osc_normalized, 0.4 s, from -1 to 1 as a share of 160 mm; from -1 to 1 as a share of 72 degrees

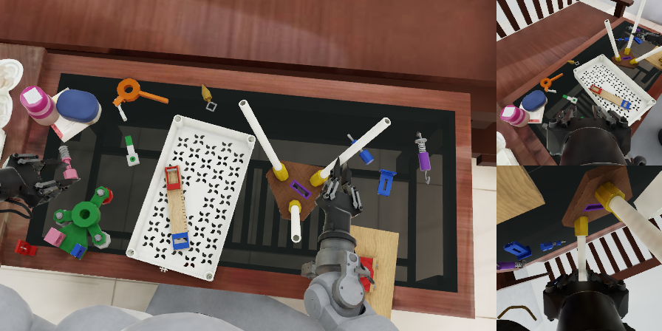R 504 -34 108, 92 28 -26, -18 91 36, 14. L 228 401 240, 52 -24 -82, -43 -90 0, 34. Camera 120 -5 1193, 26 12 -96, 43 -90 0

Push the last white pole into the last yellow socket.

[-0.022, 0.000, -0.002, 0.009, -0.026, -0.008, 1.00, 0.000, 0.000, 0.000, 0.000, 0.000, 0.000, 0.22]
